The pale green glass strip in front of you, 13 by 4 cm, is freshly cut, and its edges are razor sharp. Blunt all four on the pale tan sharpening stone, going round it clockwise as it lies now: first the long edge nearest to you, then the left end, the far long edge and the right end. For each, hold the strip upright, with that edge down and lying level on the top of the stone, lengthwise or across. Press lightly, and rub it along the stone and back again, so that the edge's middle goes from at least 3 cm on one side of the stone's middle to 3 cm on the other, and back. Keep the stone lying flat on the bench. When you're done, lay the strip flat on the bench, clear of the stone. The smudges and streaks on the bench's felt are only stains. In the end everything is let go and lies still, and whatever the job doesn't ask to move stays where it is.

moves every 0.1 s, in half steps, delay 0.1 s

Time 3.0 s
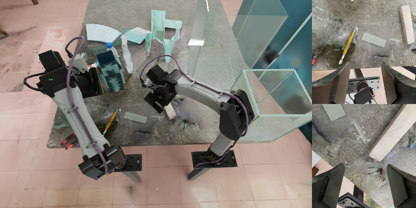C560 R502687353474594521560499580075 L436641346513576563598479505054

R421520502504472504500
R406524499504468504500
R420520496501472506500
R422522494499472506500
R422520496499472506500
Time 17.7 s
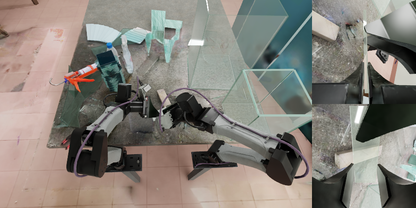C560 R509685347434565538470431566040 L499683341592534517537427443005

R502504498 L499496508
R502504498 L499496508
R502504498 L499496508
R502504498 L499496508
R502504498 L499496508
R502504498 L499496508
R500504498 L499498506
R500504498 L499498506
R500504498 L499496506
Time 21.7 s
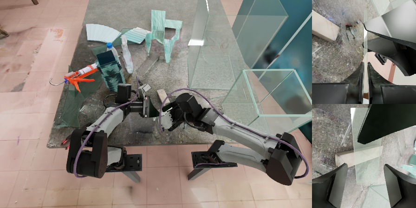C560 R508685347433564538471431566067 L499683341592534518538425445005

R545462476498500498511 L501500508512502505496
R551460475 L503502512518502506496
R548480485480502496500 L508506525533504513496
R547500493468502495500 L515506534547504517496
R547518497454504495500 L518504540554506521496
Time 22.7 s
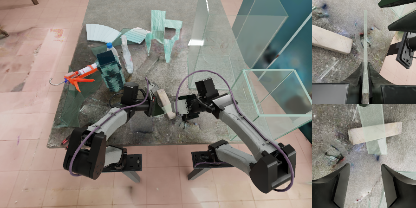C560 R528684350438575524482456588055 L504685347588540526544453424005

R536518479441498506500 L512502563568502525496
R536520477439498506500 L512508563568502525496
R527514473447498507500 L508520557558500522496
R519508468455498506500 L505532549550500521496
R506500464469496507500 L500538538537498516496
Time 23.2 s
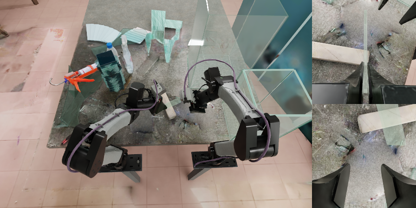C560 R537689353438578504487484598055 L507687354584540536545484412005

R499494466477496506500 L499534532527498511496
R495494469481496506500 L499530526522498506496
R495494473483498504500 L502524522520498504496
R496494476483498504500 L502516520518500504496
R496496476483498504500 L502514518516500504496
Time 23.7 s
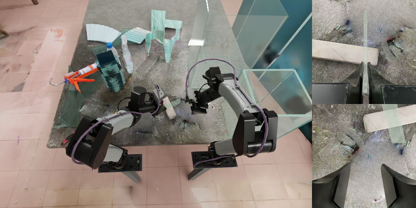C560 R538689351437577499485489598055 L507694356583540540546492412005

R496496476485500505500 L502514518516500504496
R496496478485500505500 L501520514514500505496
R496496478485500505500 L499522512512500505496
R496496478485500505500 L501516512514500505496
R496496478486500503500 L501510514514500505496
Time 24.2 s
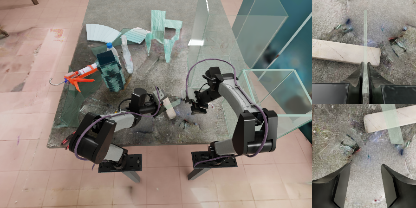C560 R537689351437577499485489598055 L507696356583539540546493412005

R498496478486500503500 L501506514514500505496
R498496478486500503500 L501506512512500505496
R498496478486500503500 L499508512512500505496
R498496478486500503500 L499508512510500505496
R496496478486500503500 L499508510510500505496
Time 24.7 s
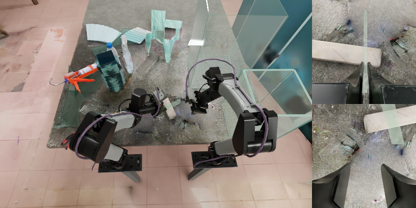C560 R537689351437577499485489598055 L507697357583538541546495411005

R498496480486500503500 L499508510509500507496
R498498484488500503500 L499508510509500507496
R497498486490500503500 L499508510510500505496
R497498486492500503500 L499508510510500505496
R499498488492500501500 L499508510510500505496
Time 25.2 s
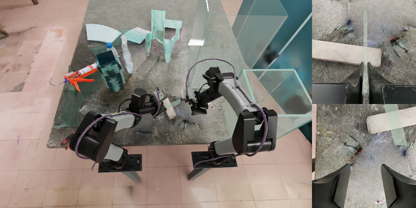C560 R537689350436577496485492599055 L507697357583538541546495411005

R499498488492500501500 L499508510509500507496
R499498488492500501500 L499510508509500507496
R499498488492500501500 L499508508508500505496
R499498488494500501500 L499506508506500505496
R499498488494500501500 L499506508506500505496
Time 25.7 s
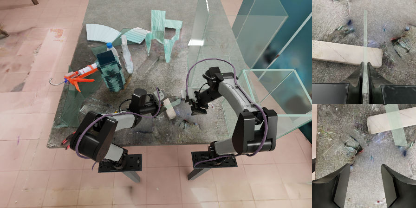C560 R537689350436577496485492599055 L507697357582539541546496411005

R499498488494500501500 L497504506506500505496
R499498488494500501500 L497504506506500505496
R499498488494500501500 L497504506506500505496
R499498490494500501500 L499504506506500503496
R499500492 L499504506506500503496
L499504506
L499504506
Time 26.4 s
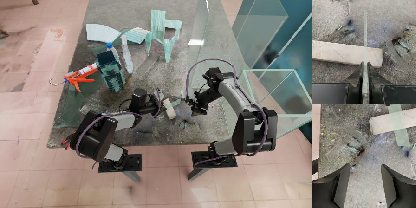C560 R537689348436576495485494599055 L507697357582539541546497411005

L497506506
L498504504
hold
hold
hold
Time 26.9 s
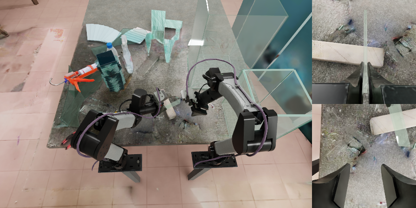C560 R537689348436576494485495599055 L507698358582539542546498411005

L500514500
L500528498
L500538496
L502536498
L500532496500498502496
L497532492495498506496
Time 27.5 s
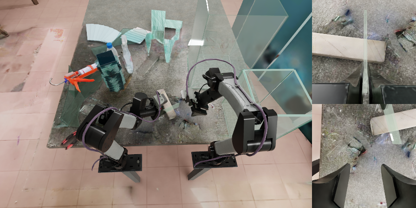C560 R537689348435576494485495599055 L506705356581541541546497411005

L489522505497494506496
L482518516499492508496
L477518530497492508496
L476516542497492508496
L470516555495492506496
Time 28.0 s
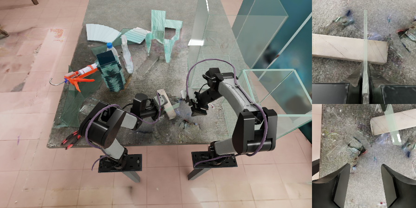C560 R537689348435576494485495599055 L507706358582539542546500411005

L465516565495492508496
L466516563493492507496
L468516559493494507496
L468516555491496507496
L468516555491496505496
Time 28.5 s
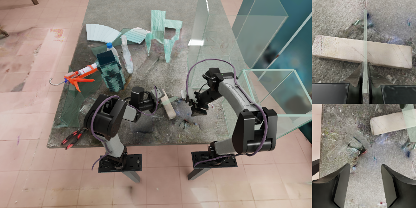C560 R537689348435576494485495599055 L503706369580539545548502412005

L469516553489498505496
L471516549489498505496
L473516548487500505496
L473516548488500503496
L476518538488500503496
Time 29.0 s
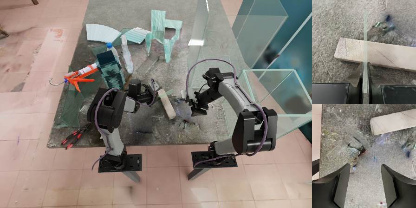C560 R537689348435576494485495599055 L499706380579539547550504413005

L479518528488500501496
L490520499484504500496
L498524480480506500496
L506528464476506498496
L511530453472508497496
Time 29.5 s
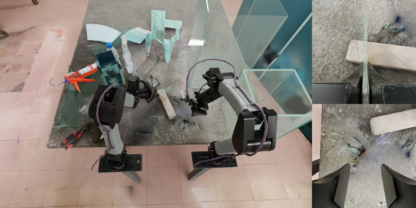C560 R537689348435576494485495599055 L497706385579539547549505413005

L514532439468510497496
L515534429466510495496
L518534417466510497496
L522534404466510497496
L526532396466510497496
L526532396466508497496
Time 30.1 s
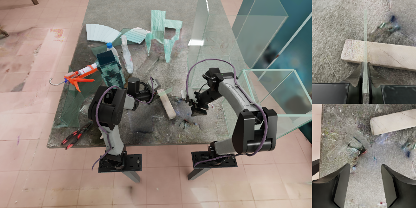C560 R537689348435576494485495599055 L498706382580538546548505412005

L524532402468506499496
L520532403468504499496
L517534407468504501496
L517534409468502501496
L515534411470502503496
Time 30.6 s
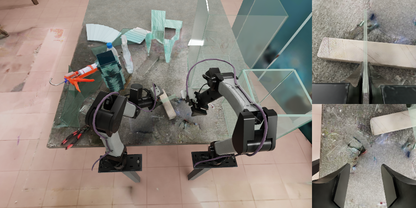C560 R537689348435576494485495599055 L502706371582538543545503411005

L515534411470502503496
L513534413470502503496
L512534415472502503496
L510534415472502503496
L510534419472502503496
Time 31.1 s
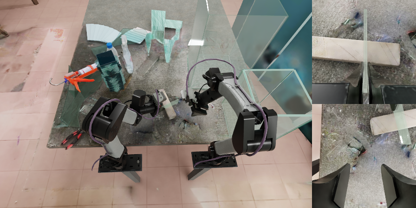C560 R537689348435576494485495599055 L506706362582539542545503411005

L505534430472500503496
L502534436471500505496
L500532440473500505496
L501522454480500504496
L501508470488498501496
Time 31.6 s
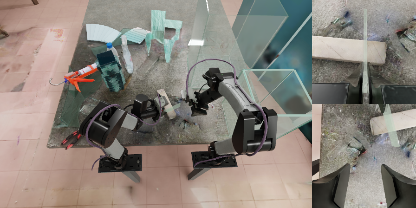C560 R537689348435576494485495599055 L508706356582539542545502411005

L500510478488498501496
L498510478488498501496
L498510480486498501496
L498510480486498501496
L498510480486500501496
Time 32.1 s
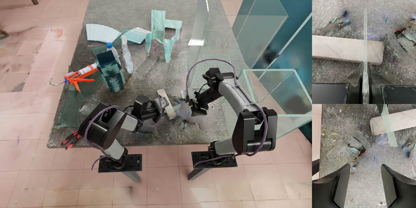C560 R537689348435576494485495599055 L508706355582539543546502411005

L498510480488500501496
L498510480488500501496
L498510480488500501496
L498510480488500501496
L498510480488500501496
L498510482488500501496
L497510486490500501496
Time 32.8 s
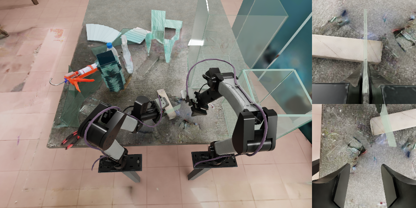C560 R537689348435576494485495599055 L508706354582539542546501411005

L499510490492500501496
L499510490492500501496
L499510490492500501496
L499510490494500501496
L499510490494502501496
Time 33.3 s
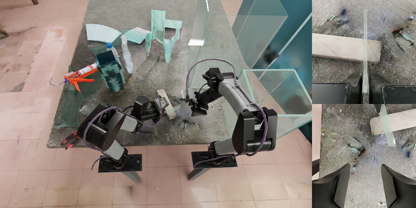C560 R537689348435576494485495599055 L508706354581540542546500411005

L499510490494502501496
L499510490494502501496
L499510490494502501496
L499510490494502501496
L499510490494502501496
L499510490494502501496
L499508490494502501496
L499508490494502501496
L500500498498500500496
L501492506502500498496
L501470506
L501446506
R502496502496500504500 L504426504502504498496
R502492502491502507500 L509410511505506494496
R500492500491502507500 L514420519509506493496
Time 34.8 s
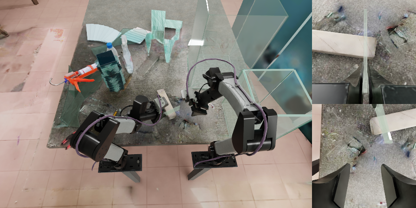C560 R537689348435576494485495599055 L507704351581543541546497411005

R498486496485502513500 L515438512505516490496
R499478494476502520500 L514454501499524488496
R500472496469504525500 L519450496498534482496
R497470490467504527500 L518446500502536480496
R494474481474502522500 L518450506506530482496
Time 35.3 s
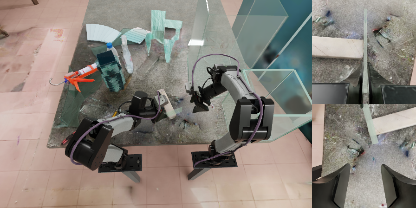C560 R539686352428569489489505599055 L508698347586542527536487408005

R486480477478500520500 L516458504508530485496
R484484476480500516500 L514460505508528485496
R484488480480500516500 L513460509508526485496
R488490483483502512500 L513460513510522485496
R485496484485502509500 L511462515509520487496
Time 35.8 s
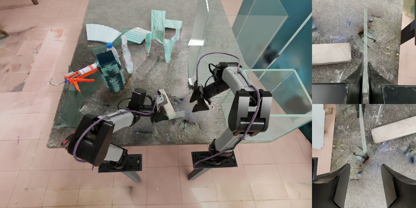C560 R537683351422560484489513599055 L510696343592538512522479405005

R484500482489500505500 L509464515511518487496
R484502482489500505500 L508466519511514487496
R487504485490500503500 L508468523513510489496
R489504485490500503500 L507470529513508491496
R492506483490500501500 L505470533515504491496
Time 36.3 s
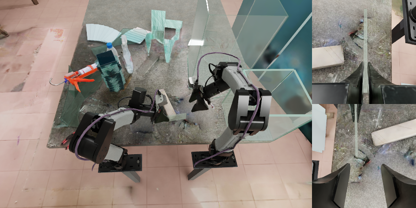C560 R536682351420557483490514598055 L510695340594535503512475404005

R492506483490500501500 L505470533515504491496
R492506483490500501500 L505472533515502491496
R492506483490500501500 L505472533515502491496
R492506483490500501500 L505472533515502491496
R492506483490500501500 L505472533515502493496
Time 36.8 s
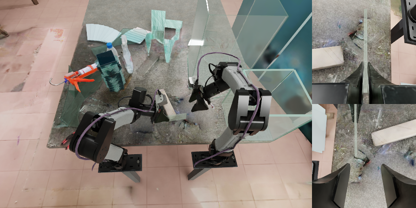C560 R536682351420557483490515598055 L510694340594535502511475404005

R493506487492500501500 L505472533517502494496
R497502492 L505472533517502492496
R499502494 L505472533517502492496
R499502494 L505472533517502492496
R499502494 L505472535517502492496
R499502494 L505472533517502492496
R499502494 L505472533517502492496
R499502494 L505472535517502492496
R499502494 L505472535517502492496
R498502496 L505472533517502492496
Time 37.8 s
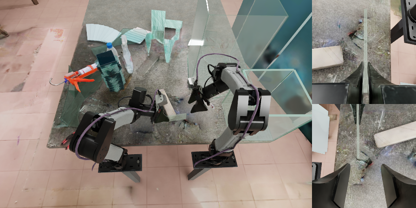C560 R535683350419556482490517598055 L510695340594535502511474404005

R500502496 L505472533517502492496
L505472533517502492496
L505472533517502492496
L505472535517502492496
L505474533515502493496
L506478525513502495496
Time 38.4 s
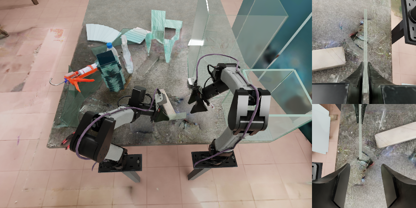C560 R535683349419556481490518598055 L510693341594534502511476404005

L504484517511502495496
L505486515508502497496
L505488515508502497496
R493510491496498500500 L505488515508500497496
R485520484494498499500 L503488514508500497496
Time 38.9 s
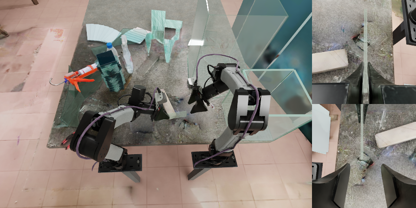C560 R535683349419556481490519598055 L511693342594533502510478403005

R470532481494498499500 L503488514508500497496
R461536488498498500500 L503488514508500497496
R467528505 L503488514508500497496
R470520517512504499500 L503488514508500497496
R472516521514504501500 L503488512508500497496
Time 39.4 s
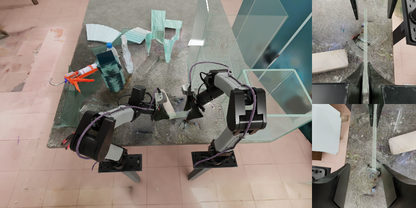C560 R530689342420554473487529595055 L511693342594533502510478403005

R472514519514504501500 L503490512506500497496
R474508522516504502500 L503492508
R480500524518504502500 L503494506
R482498524520504502500 L504496504
R482498522520502504500 L502496504
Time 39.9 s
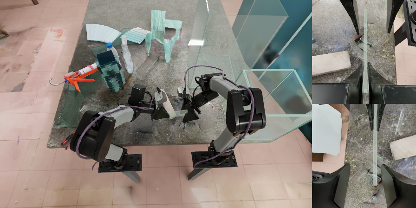C560 R526693341421554472488531594055 L511692343595532503510480403005

R480500520518502504500 L502496504
R482498520518502504500 L502496502
R488494523518502504500 L502496502
R491490525520502504500 L502498504
R493486525520500504485 L502498502
